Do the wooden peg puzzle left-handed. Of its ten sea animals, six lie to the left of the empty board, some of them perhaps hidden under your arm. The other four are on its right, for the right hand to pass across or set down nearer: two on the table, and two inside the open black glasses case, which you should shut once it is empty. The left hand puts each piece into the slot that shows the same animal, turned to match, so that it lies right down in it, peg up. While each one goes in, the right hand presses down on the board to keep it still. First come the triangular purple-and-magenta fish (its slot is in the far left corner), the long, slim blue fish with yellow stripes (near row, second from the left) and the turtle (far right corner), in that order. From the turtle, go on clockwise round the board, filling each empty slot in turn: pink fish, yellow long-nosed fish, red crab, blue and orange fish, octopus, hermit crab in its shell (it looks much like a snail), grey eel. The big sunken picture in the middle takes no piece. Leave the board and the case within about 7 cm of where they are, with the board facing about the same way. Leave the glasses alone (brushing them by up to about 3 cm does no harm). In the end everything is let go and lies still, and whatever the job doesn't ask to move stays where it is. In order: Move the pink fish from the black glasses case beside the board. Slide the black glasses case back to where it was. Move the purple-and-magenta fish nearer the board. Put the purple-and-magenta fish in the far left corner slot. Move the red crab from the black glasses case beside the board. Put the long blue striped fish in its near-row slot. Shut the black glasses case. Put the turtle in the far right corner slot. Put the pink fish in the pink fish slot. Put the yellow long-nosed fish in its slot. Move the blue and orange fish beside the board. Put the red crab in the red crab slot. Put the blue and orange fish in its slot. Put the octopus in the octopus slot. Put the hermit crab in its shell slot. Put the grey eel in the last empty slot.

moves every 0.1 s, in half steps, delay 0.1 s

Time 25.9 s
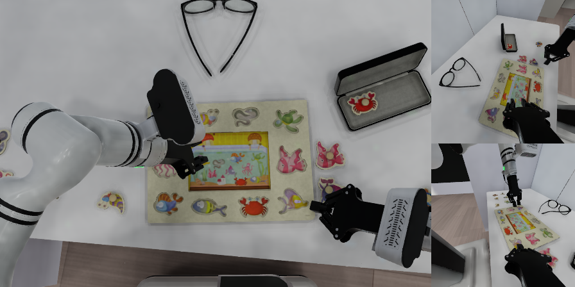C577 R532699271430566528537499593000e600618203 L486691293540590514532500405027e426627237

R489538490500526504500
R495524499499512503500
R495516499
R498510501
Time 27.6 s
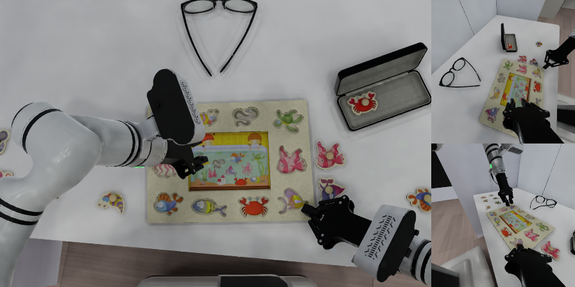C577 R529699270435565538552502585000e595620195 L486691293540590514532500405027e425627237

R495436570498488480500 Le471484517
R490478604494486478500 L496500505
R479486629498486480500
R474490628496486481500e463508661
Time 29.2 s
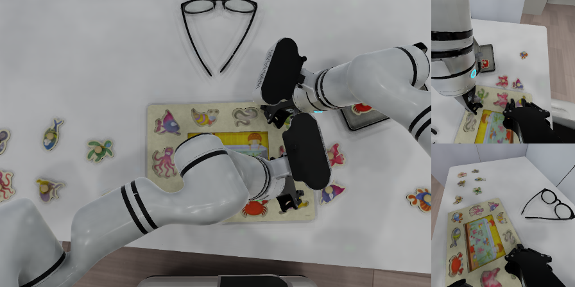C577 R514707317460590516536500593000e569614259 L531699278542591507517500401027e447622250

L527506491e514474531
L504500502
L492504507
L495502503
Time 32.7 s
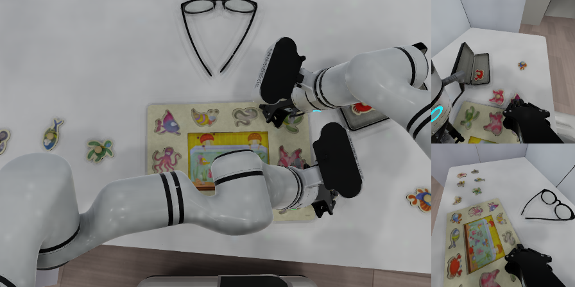C577 R514707318460590516536499593000e568614259 L540700279549586513528498404012e448615258

L382496556502442503490e416516485
L381496559503438501490
L378502557503432501490
L379500556503430501490
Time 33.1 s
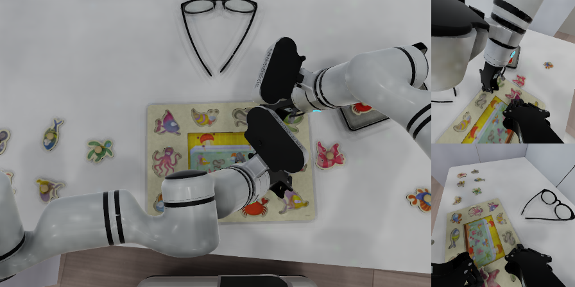C577 R514707318460590516536499593000e568614259 L515700290537587534569499427012e435619254

L383498553501430502490
L380500553501428502490e481510479
L384498551500432500490e483502491
L382498552501438502490
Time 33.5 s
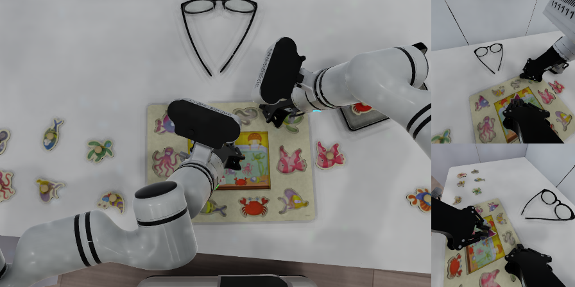C577 R514707318460590516536499593000e568614259 L491700301515587547596499471012e429624246

L391502548503444501490
L405508540501454502490
L437518528500470500490e488486519
L460524519500484500490e486480527
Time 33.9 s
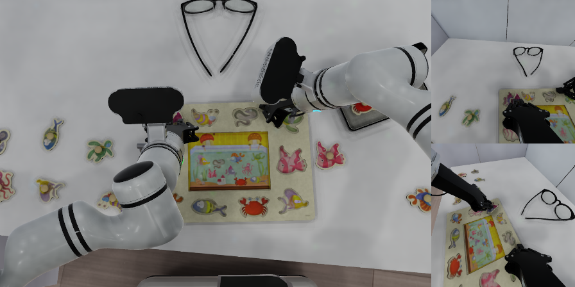C577 R514707318460590516536499593000e568614259 L472702308498587550600499506012e427624245

L480512514
L493500509
L503496505
L503496505
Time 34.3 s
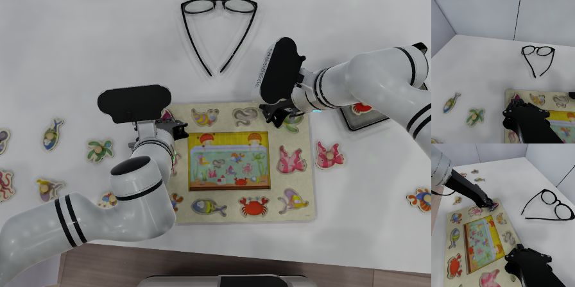C577 R514707318460590516536499593000e568614259 L469704310496587550600500507012e425622247

L502496503
L502498503
L500498504
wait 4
R501504497 L502504499505502492490
R501504497 L502508499510504482490
R501504497 L494512494508502486490
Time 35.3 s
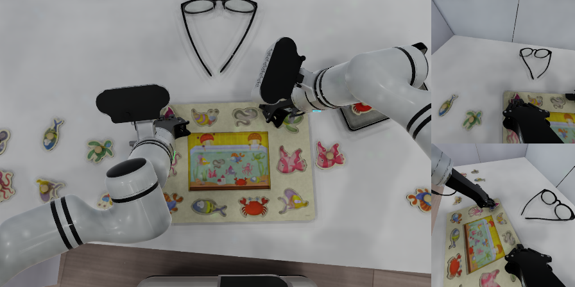C577 R514707318460590516536499593000e568614259 L471704310503584553600493506012e423621247

R502504496 L492508498505500492490e470474520
R502504496 L501502502e484476528
R502504496 L499500503
R502504496 L498502497
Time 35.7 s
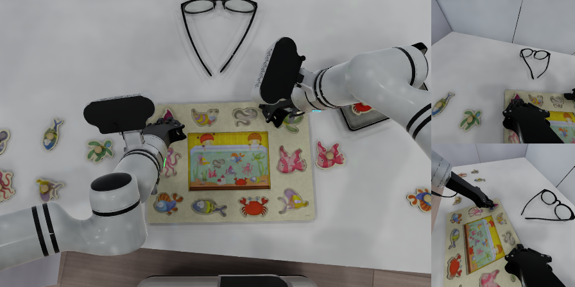C577 R514707318460590516536499593000e568614259 L470705310506583555599489506012e418618248

R502504496 L492502495
R502504496 L495502496500500500514e495482524
R502504496 L498502497498500501505e502478531
R502504496
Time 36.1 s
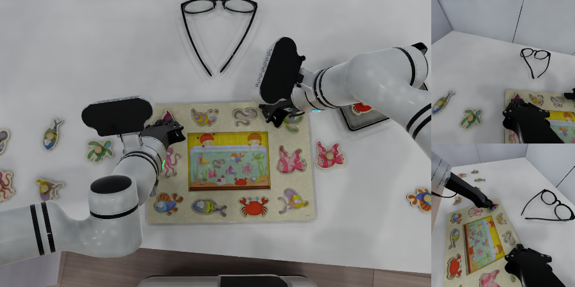C577 R514707318459590516536499593000e568614259 L469706310506583555599489506019e417617250

R502504496
R502504496 L497502499
R502504496
R502504496
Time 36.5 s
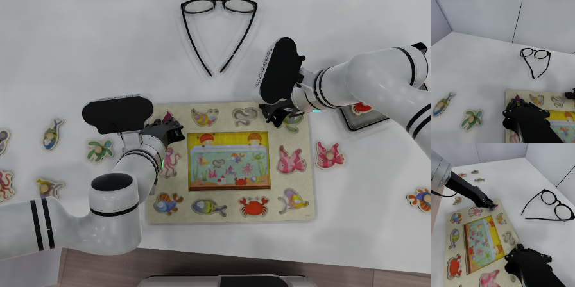C577 R514707318459590516536499593000e568614259 L469705310506583555599490506017e418616252

R502504496
R502504496
R502504496
R502504496
R502504496 L503502501494500506500
R502504496 L504502502488500512500
R502504496 L508500505491500512500
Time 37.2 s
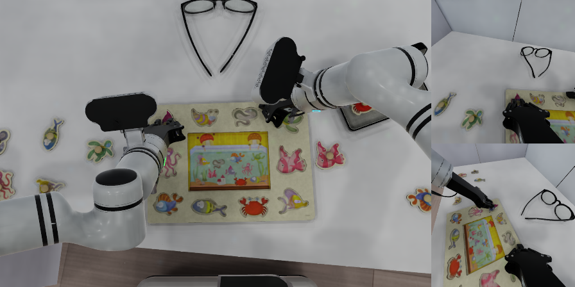C577 R514707318459590516536499593000e568614259 L469706310502586551600494506017e420615254

R502504496 L509498504498500513500
R502504496 L508500498500500507500e524486525
R502504496 L506500494e509482523
R502504496 L494496501
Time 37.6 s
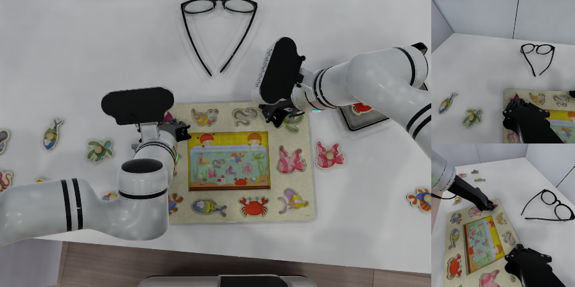C577 R514707318459590516536499593000e568614259 L470706310497587550600500507017e426613259

R502504496 L493498500
R502504496 L497500502
R502504496 L500502504
R502504496 L502500503
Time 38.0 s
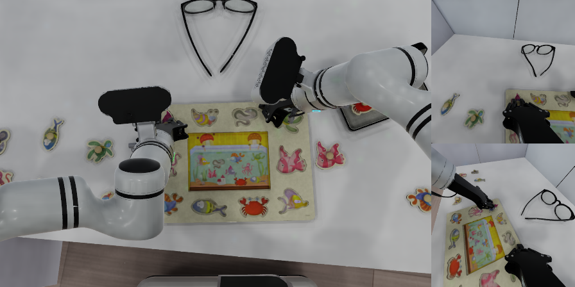C577 R514707318459590516536499593000e568614259 L469706310497587550600500506017e425612260

R502504496 L504498500e503490510
R502504496 L504498500e503492510
R502504496
R502504496
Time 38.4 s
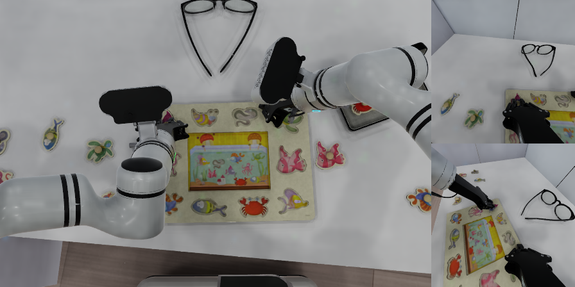C577 R514707318459590516536499593000e568614259 L469706310496587550600500506017e426611261

R502504496
R502504496
R502504496
R502504496
R502504496
R502504496 L504500495
R502504496 L508500493
R502504496 L499502494
R502504496 L489502497
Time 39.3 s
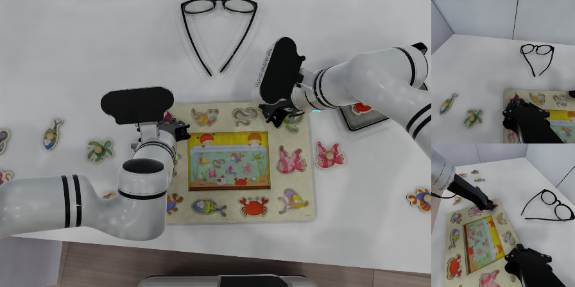C577 R514707318459590516536499593000e568614259 L470706310497586550600500506017e426611261

R502504496 L489502504
R502504496 L492502510
R502504496 L503502505
R502504496 L511500503
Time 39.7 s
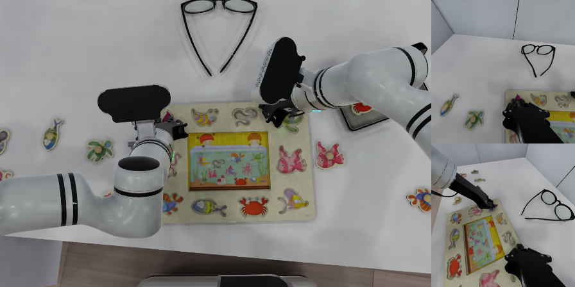C577 R514707318459590516536499593000e568614259 L469706311497586550600500506017e425610261

R502504496 L505502497
R502504496 L496502493
R502504496 L494502494
R502504496 L495502496
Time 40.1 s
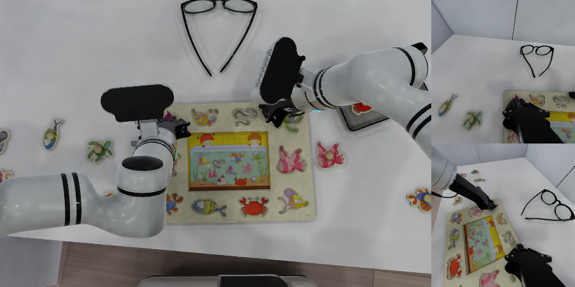C577 R514707318459590516536499593000e568614259 L470706310497586550600500506017e426611261

R502504496 L496502498
R502504496 L496502498
R502504496 L496502498
R502504496 L496502498
R502504496 L496502498
R502504496 L498502497
R502504496
R502504496
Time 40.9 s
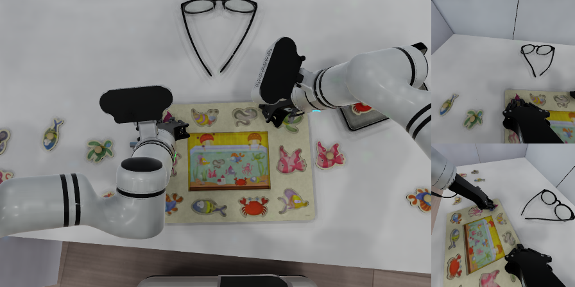C577 R514707318459590516536499593000e568614259 L470706310497587550600500506017e426611261

R502504496
R502504496
R502504496 L500502500
R502504496 L500502500500500500484
R502504496 L500500500500500500484
R502504496 L500500500500500500490
R502504496 L500500500500500500490
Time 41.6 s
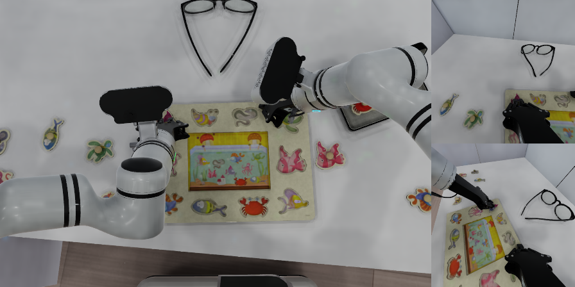C577 R514707318459590516536499593000e568614259 L470706310497586550600500506012e425610261

R502504496 L500500500500500500490
R502504496
R502504496
R502504496
R502504496
R502504496
R502504496
R502504496
R502504496
R502504496 L500494500500504500490
R502504496 L500490500
R502504496 L498488501500504500490
R502504496 L498488501500506500490
R502504496 L497492502
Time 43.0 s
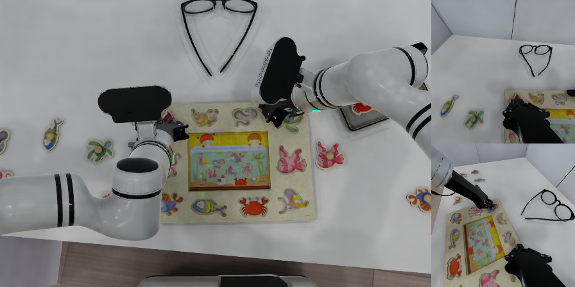C577 R514707318459590516536499593000e568614259 L470704310499587550600500503012e424610261

R502504496
R502504496
R502504496
R502504496
R502504496
R502504496
R502504496
R502504496 L499502503507498508490
R502506496 L499504503514496515490
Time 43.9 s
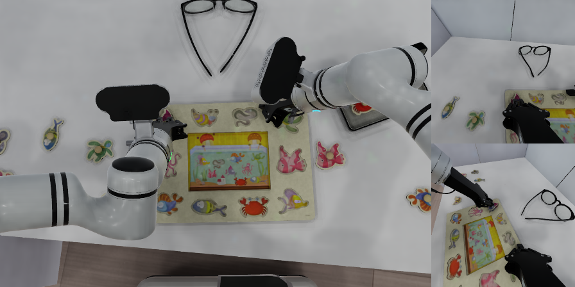C577 R514707318459590516536499593000e568614259 L468704310497585552600502503012e425610261

R502506496 L506506499510498513490
R502506496 L509504499508500509490
R502506496 L503502501505500504490
R502506496 L504502500e511492510
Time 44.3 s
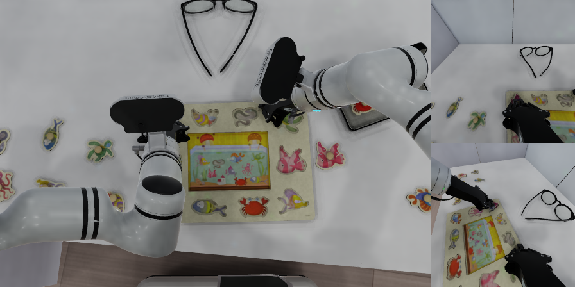C577 R513707318459590516536499593000e568614259 L469705310490582557600509504012e430613260

R504506495 L503502498e510488513
R504506495 L505500497
R504506495 L503500498500500500514
R504506495 L502502499499500498505
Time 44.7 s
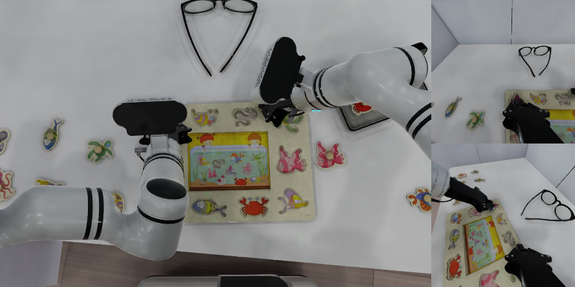C577 R513707318459590516536499593000e568614259 L470705310491582557600509504013e431612262

R504506495
R504506495
R504506495
R504506495
